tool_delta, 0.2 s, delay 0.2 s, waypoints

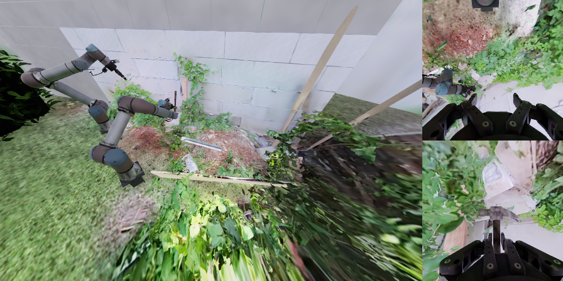R -470 840 1427, 18 63 76, -96 -6 28, 24. L -887 457 1354, 36 88 30, -65 1 76, 88. Camera 998, 0 71 70, 100 0 0

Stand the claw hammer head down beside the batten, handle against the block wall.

R508568582488493492476
